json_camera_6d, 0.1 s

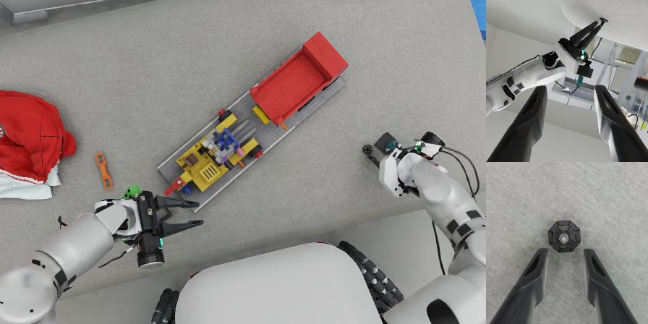R 263 -18 1019, -42 -34 84, 67 -75 3, 23. L -87 89 880, 86 -2 51, -25 -89 37, 30. Camera 1023, 1 -9 -100
{"right": {"position": [0.263, -0.018, 1.019], "rotation": [-0.619, -0.572, -0.538, 0.666, -0.746, 0.026], "gripper": 0.023}, "left": {"position": [-0.087, 0.089, 0.880], "rotation": [-0.449, 0.447, 0.774, -0.247, -0.894, 0.374], "gripper": 0.030}}

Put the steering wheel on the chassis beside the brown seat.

{"right": {"position": [0.261, -0.019, 1.021], "rotation": [-0.619, -0.570, -0.540, 0.664, -0.747, 0.029], "gripper": 0.022}, "left": {"position": [-0.087, 0.089, 0.880], "rotation": [-0.449, 0.448, 0.773, -0.247, -0.894, 0.374], "gripper": 0.030}}
